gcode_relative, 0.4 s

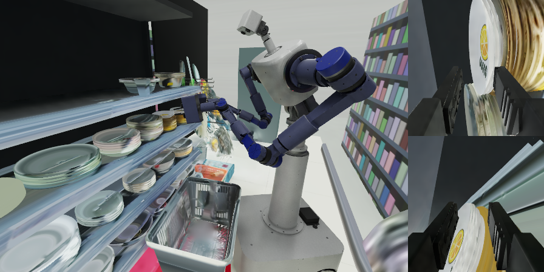R 476 -435 98, 98 18 -6, 4 -52 -85, 22. L 529 -145 118, 84 -49 -22, -20 10 -97, 23. Camera 484 982 377, -9 -93 -34, -99 10 0

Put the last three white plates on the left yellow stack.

T1 G91 G1 X0.0 Y0.0 Z0.0 A0.0 B0.0 C0.0 S21.9
T2 G91 G1 X-15.6 Y9.2 Z16.1 A0.0 B0.0 C0.0 S22.4
